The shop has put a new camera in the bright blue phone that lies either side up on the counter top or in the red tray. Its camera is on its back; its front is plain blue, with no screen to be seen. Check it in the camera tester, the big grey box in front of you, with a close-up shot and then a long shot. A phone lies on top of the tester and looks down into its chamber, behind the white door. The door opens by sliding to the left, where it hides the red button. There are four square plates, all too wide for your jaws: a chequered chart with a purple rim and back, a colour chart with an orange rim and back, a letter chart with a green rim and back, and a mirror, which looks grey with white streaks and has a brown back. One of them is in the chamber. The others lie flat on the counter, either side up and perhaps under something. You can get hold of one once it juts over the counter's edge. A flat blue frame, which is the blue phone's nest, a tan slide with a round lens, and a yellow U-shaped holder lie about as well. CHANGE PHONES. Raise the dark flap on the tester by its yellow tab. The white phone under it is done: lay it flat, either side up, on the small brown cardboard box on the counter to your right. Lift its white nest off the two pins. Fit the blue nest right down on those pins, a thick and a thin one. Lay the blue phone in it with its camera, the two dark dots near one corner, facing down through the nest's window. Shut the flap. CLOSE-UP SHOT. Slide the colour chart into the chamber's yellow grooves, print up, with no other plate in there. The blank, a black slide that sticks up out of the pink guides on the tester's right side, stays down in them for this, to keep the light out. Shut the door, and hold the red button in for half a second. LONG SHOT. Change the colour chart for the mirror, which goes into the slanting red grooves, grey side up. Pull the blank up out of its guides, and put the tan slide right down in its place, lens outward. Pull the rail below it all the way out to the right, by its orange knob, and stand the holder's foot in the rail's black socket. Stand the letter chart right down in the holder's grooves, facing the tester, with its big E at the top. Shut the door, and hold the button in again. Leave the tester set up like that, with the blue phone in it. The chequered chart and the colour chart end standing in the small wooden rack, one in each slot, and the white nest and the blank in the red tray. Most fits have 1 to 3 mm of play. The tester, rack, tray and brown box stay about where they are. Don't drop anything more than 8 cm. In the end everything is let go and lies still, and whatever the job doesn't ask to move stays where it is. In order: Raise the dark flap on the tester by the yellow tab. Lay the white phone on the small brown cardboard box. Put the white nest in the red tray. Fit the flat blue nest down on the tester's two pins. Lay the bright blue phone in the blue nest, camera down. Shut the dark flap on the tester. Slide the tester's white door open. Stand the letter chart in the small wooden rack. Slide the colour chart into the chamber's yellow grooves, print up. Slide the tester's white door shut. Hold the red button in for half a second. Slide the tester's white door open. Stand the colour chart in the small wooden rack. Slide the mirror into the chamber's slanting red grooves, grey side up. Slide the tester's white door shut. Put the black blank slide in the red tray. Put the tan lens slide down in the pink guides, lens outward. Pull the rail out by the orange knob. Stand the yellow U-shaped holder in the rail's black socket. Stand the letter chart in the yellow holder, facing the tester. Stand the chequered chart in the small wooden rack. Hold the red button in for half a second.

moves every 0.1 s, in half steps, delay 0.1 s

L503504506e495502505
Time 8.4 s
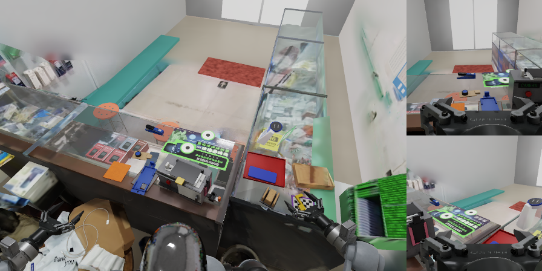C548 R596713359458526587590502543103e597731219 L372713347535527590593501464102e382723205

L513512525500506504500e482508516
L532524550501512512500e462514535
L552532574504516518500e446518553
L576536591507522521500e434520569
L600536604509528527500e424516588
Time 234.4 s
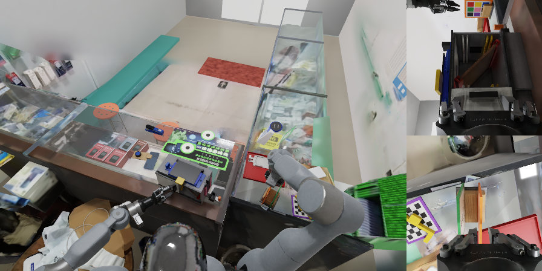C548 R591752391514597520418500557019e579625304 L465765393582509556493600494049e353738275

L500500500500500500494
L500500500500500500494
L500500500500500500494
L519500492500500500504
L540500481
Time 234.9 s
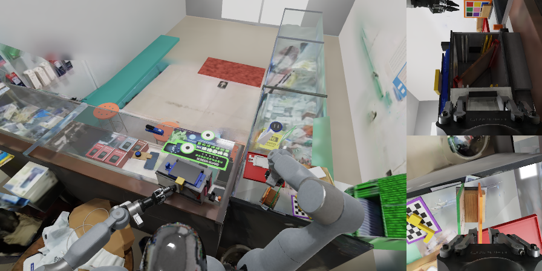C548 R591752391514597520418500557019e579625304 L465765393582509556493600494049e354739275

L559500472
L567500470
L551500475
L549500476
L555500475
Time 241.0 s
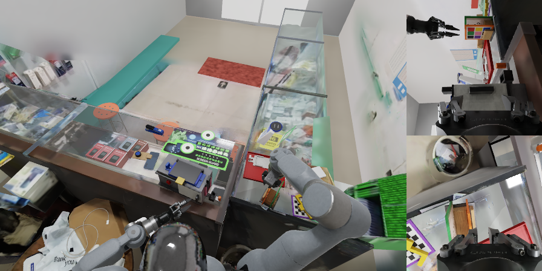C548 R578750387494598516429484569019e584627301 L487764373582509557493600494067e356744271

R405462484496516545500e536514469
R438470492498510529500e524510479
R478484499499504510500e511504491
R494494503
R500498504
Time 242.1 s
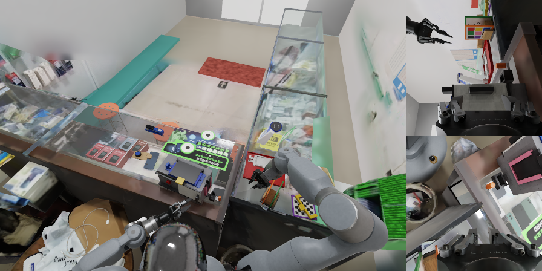C548 R555747385458590516451463579019e596635297 L487764373582509557493600494067e356744271

R355526486478536579500e587592521
R360506493472542584500e593610515
R381490501468548585500e587620503
R411476511466550581500e578622492
R441476515465546573500e564616482
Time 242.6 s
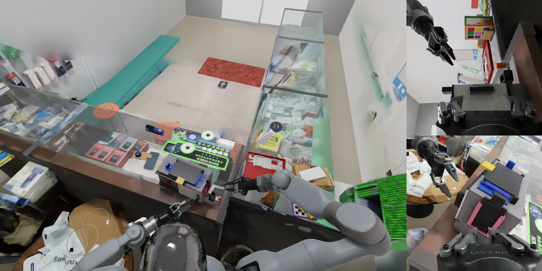C548 R523747386415545527516472595019e615659299 L487764373582509557493600494067e356744271

R468478520467540563500e548604480
R486488516473530546500e533580478
R493494509483518526500e518548484
R496496500493508511500e507518493
R498498498
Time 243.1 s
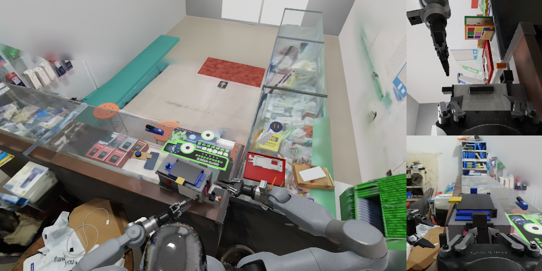C548 R519743390412521542543500590019e624677295 L487764373582509557493600494067e356744271

hold
hold
hold
hold
R484502504500500500515
R473506509500500500515
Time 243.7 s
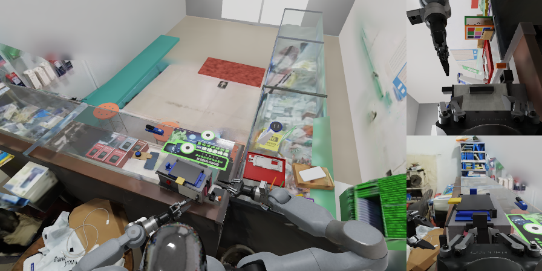C548 R518743391412521543544500590023e624677297 L487764373582509557493600494067e356744271

R467508510500498500520
R467510510500498500512
R471510512500498500514
R473510511500500500508
R475510513500500498505
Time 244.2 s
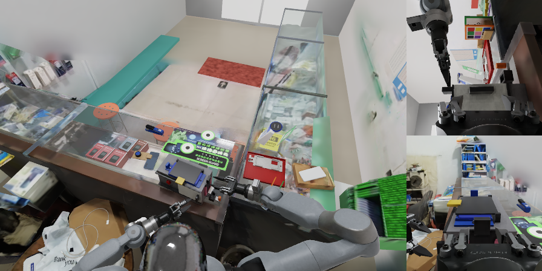C548 R511744394412520542543500590048e621675305 L487764373582509557493600494067e356744271

R475510511e491506527
R485506506500500500460e498510512
R498504502500500500460
R502502500500500500469
R502502502500500500479
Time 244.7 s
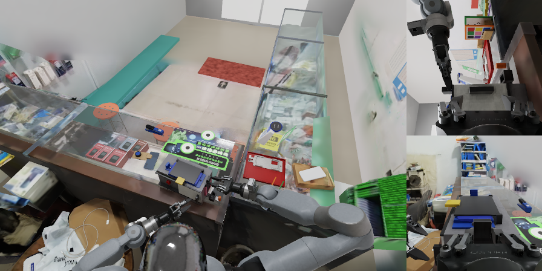C548 R507745395412520542543500590030e619675309 L487764373582509557493600494067e356744271

R500502502500500500479
R500502502500500500479
R502488500
R502474500
R500446500
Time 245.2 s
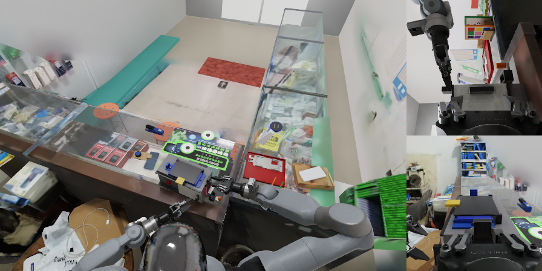C548 R508744395412521542543500590030e620674307 L487764373582509557493600494067e356744271

R498428500
R498412500
R498406500
R498418500
R496434500
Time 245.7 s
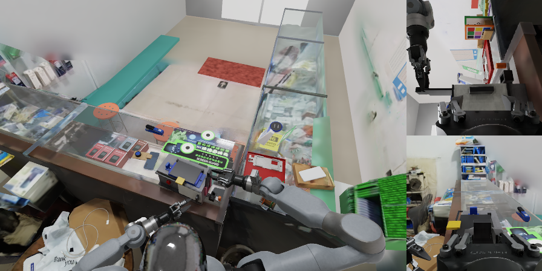C548 R508725395412521542543500590030e622672299 L487764373582509557493600494067e356744271

R498464498
R498486496
R498498496
hold
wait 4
R507502505499496492490e496488502
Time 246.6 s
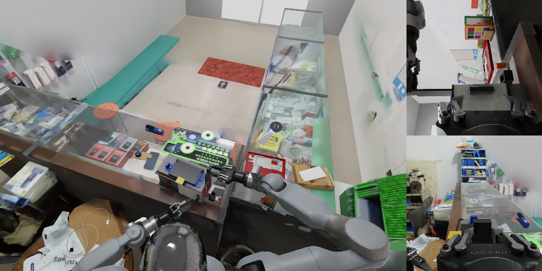C548 R507721395412520542543500590030e622670296 L487764373582509557493600494067e356744271

R528504517499488472490e485462508
R561490537500484452490e469434512
R585464550497488444490e461420509
R587444548496496450490e458424505
R561444537498500468490e470446502
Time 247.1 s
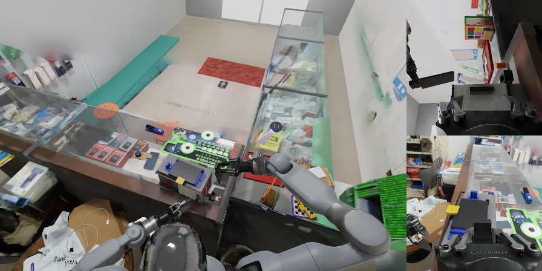C548 R521718400421554530531492595030e617660298 L487764373582509557493600494067e356744271

R527470521501500488490e486476502
R507492509
hold
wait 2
R511516509499502494490e495496507
R539554525495502478490e483488528
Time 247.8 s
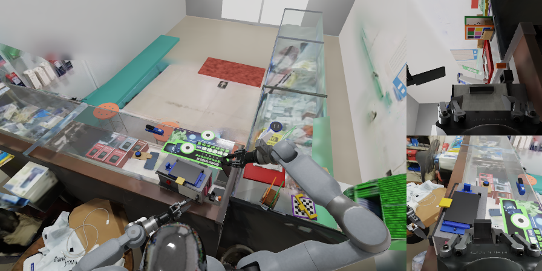C548 R525715402425559530530490595030e612654302 L487764373582509557493600494067e356744271

R576604545489500459490e467480559
R610642559483500444490e451480589
R637664564479498432490e437488611
R651670562477494426490e425504628
R650660558476492424490e416524635
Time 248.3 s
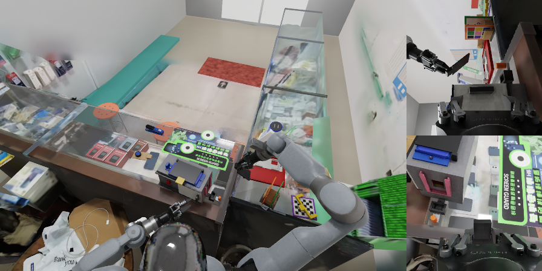C548 R554751415466592517521490597030e600653321 L487764373582509557493600494067e356744271

R638642553477490426490e414544632
R613620548480488434490e416560619
R584596542483488446490e426564598
R556570531487490459490e440558572
R529542521493494477490e463538543
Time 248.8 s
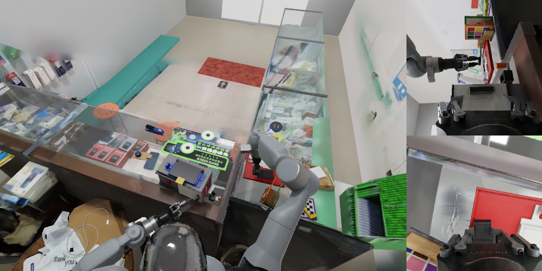C548 R582779425519598499507499600030e583662346 L487764373582509557493600494067e356744271

R509516511499498490490e486516516
R502502504
hold
hold
hold
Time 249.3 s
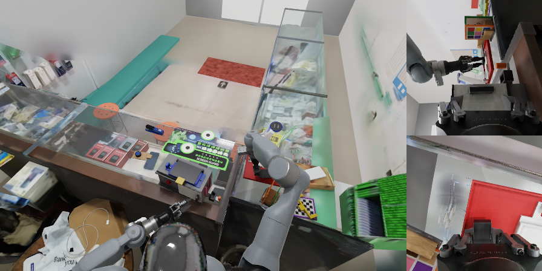C548 R583781426523597499506500600030e580667350 L487764373582509557493600494067e356744271

R500510500
R500520500500500502490
R500524498
R500520498
R498514500500500502490
R500512500
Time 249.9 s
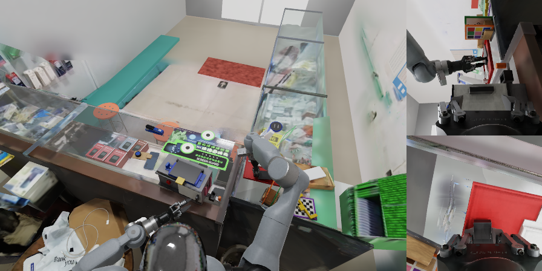C548 R583785426522597499506500600030e580668351 L487764373582509557493600494067e356744271

R502510502
R500510502
R500512502
R500510500
R500506500
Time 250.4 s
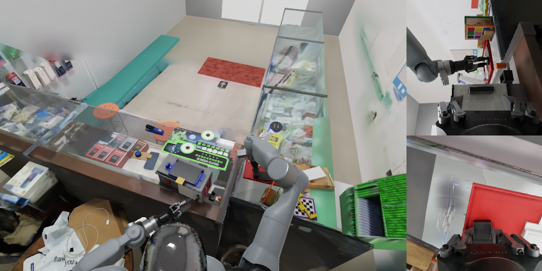C548 R583788426522598499506500600030e580670352 L487764373582509557493600494067e356744271

hold
hold
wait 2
R500500500500500502521
R500500500500500502521
R500500502500500500518
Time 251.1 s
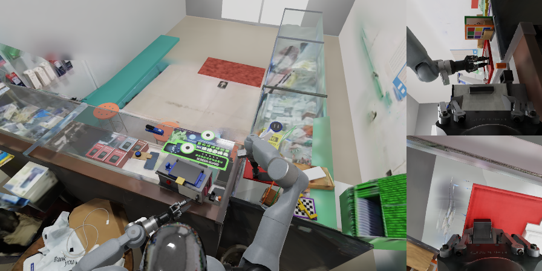C548 R583788426521598499506500600045e580670352 L487764373582509557493600494067e356744271

R500500502500500500505
hold
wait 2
R496486499
R494474499
R490458503
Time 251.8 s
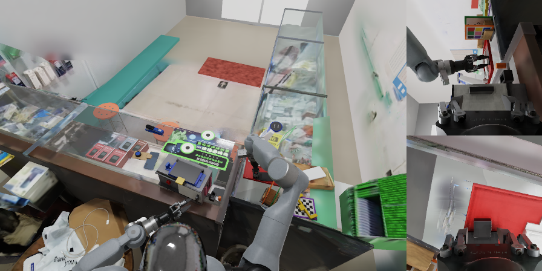C548 R582786426521598499506500600049e580669351 L487764373582509557493600494067e356744271

R488452501
R490456501
R492464501
R496482500
R498492500
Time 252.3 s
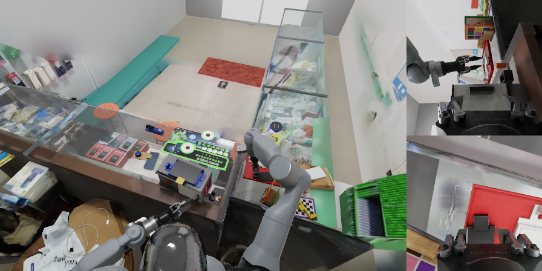C548 R580777426521598499506500600049e580665349 L487764373582509557493600494067e356743271

hold
hold
L492504501498500502500e494490501
L468514506497498508500e482466500
L437526514496496517500e466432502
L408532520497494523500e456400501
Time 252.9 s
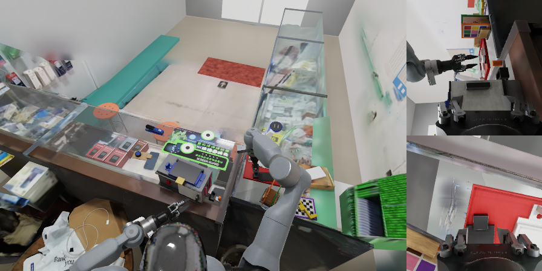C548 R580777426521598499506500600049e580664349 L481767374581515557487599492067e353734271

L384530526496494529500e454374502
L367524533496492533500e460354503
L359510536496490535500e472342503
L361496535498490534500e488338503
L371482534500490532500e504344501
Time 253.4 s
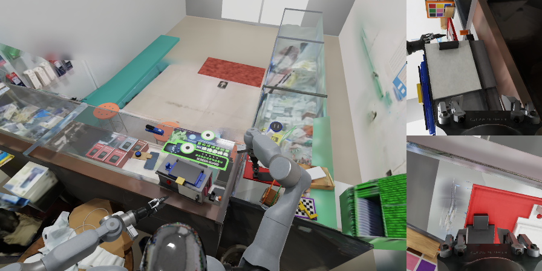C548 R580777426521598499506500600049e580664349 L448771381569539562461591486067e345701272

L385472530499490528500e514356502
L406470526499492526500e522378501
L432472521500494520500e522410499
L461480513501496512500e516448500
L485492506e506480499
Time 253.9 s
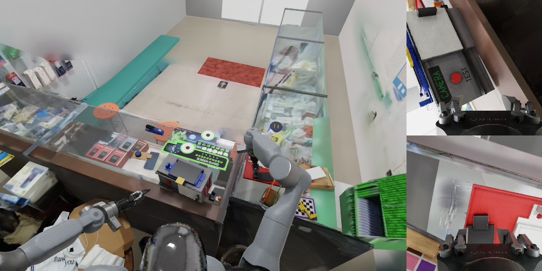C548 R580777426521598499506500600049e580664349 L428765386556551565445582483067e348673272

L494496503
L498498502
hold
hold
L491502507500500502500e500498502
L468508518501502510500e503492510
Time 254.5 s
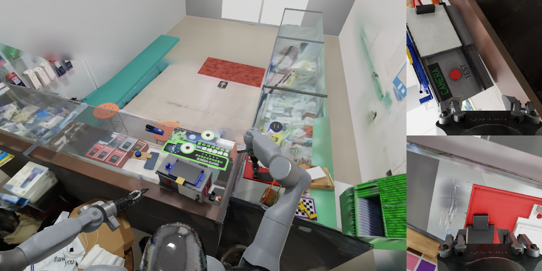C548 R580777426521598499506500600049e580664349 L427764387555551566445582483067e349670274

L438518534503504522500e507480521
L408522554504504534500e512470535
L388524570503506542500e516466548
L377520584504508548500e520466562
L377512600506510552500e524470576
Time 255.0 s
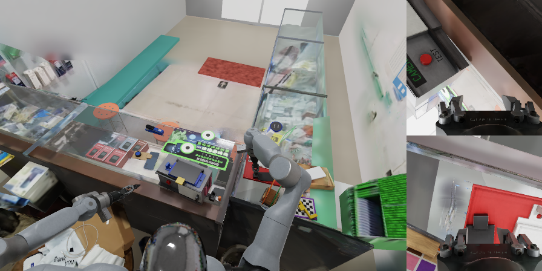C548 R580777426521598499506500600049e580664349 L405770400542564564422562489067e353665284

L391504612507514554500e529478589
L411500624504516552500e532488599
L434498633506518548500e535502606
L461500636507518543500e536518608
L482508631505516538500e537532604
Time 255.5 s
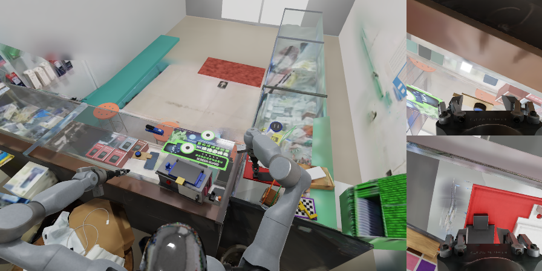C548 R580777426521598499506500600049e580664349 L387771430521575562403522506067e361663307

L503514623504514530500e536542598
L516518611505512524500e535550588
L522524592504508518500e531552573
L521526572504506514500e527548557
L515522553501504508500e521538542
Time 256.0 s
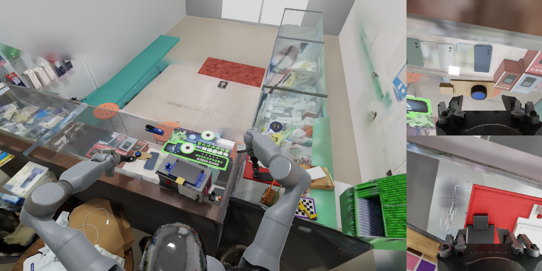C548 R580777426521598499506500600049e580664349 L392776455512577563401502517067e368673326

L506514532e513524525
L500504514e505510509
L498500502
L498500500
hold
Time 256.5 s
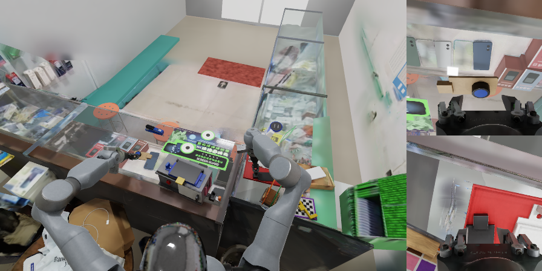C548 R580777426521598499506500600049e580664349 L393778459512577563402501517067e371678332

hold
L501514512500502502494
L507526525500502502494
L509530527500502500492
L505522526502502500495
L499518524502500500495
L501520522
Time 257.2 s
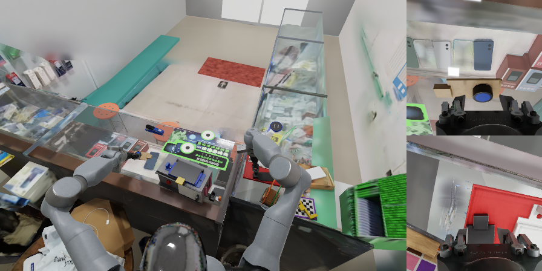C548 R580777426521598499506500600049e580664349 L395784464512577563402500519058e375681337

L502518520
L502518518
L501510512500500500460
L501502506500500500460
L498498502500500500466
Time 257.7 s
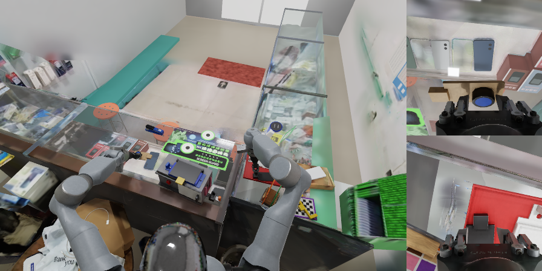C548 R580777426521598499506500600049e580664349 L395788467512577563402500519038e378684340

L500500500500500500475
L500500502500500500475
L500500502500500500475
L500486500
L502474500
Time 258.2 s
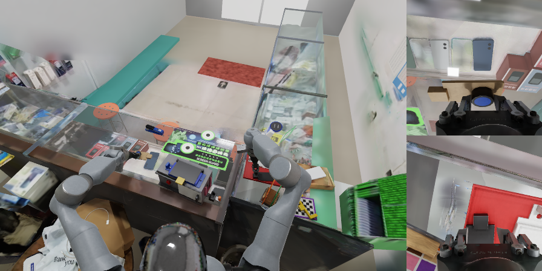C548 R580777426521598499506500600049e580664349 L395787467512577562402500519038e378684340

L500460502
L496458500
L496472500
L498490500
L498502496
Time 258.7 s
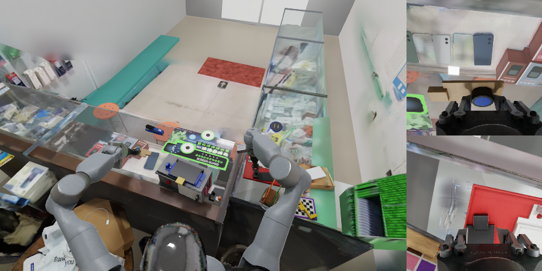C548 R580777426521598499506500600049e580664349 L396780468512577563402500520038e377681338

L498502496
hold
hold
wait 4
L508496503502500500490e500500498
L535486506508500497490e498498498
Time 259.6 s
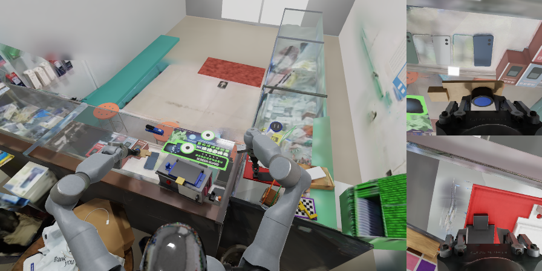C548 R580777426521598499506500600049e580664349 L395780467512577563402499519038e377680338

L576468511513502492490e498494496
L616450510517504488490e497492494
L644428508522502485490e495492493
L665408496526500481490e493490491
L683390477525500477490e493488491
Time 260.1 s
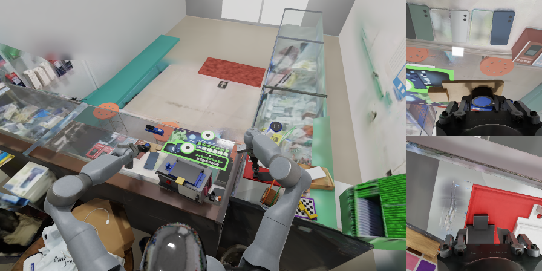C548 R580777426521598499506500600049e580664349 L421765470517563576402506518038e376679336

L686372455525498475490e493486489
L681360431525496473490e493486489
L668358407521496471490e492486487
L651364382516496470490e492486487
L629374367512496470490e492486487
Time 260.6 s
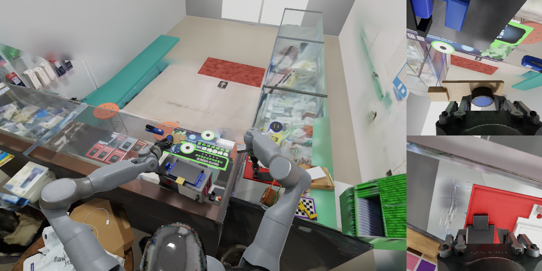C548 R580777426521598499506500600049e580664349 L460731454523541588404526513038e374675333

L607394354507496473490e493488489
L584412350503496477490e495490489
L563432355501498480490e495490489
L544452368500500484490e493492489
L528470388499500488490e495494491
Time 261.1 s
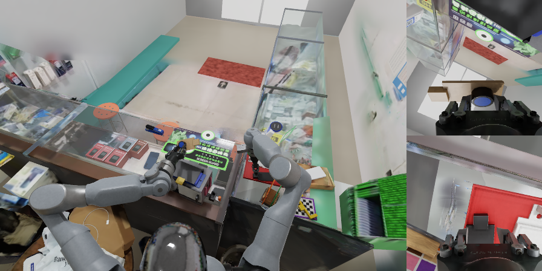C548 R580777426521598499506500600049e580664349 L477711419524534591410544508038e372672331

L520480415499500492490e497496494
L512490448e498498496
L507494479e498498498
L503496496
L502496500
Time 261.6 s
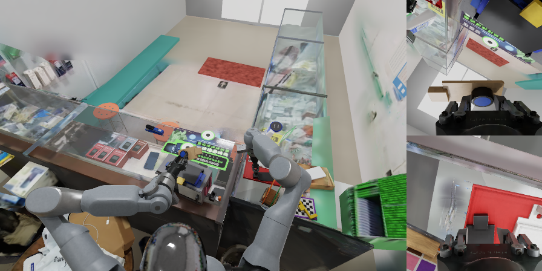C548 R580777426521598499506500600049e580664349 L479709408525534591412546507038e372672330

L502496500
L502496500
L502496500
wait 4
R479478507502500504500e499488494
R428416517510498517500e503456473
R366334525522494530500e505418445
R331274515529490535500e508396420
